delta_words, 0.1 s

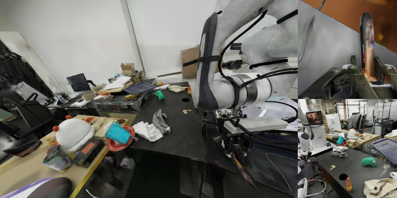R 255 433 178, -2 87 -50, -100 0 4, 31. Camera 463, -11 46 88, 97 22 0

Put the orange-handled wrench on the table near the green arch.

R right 0 tipaway 0 open 9
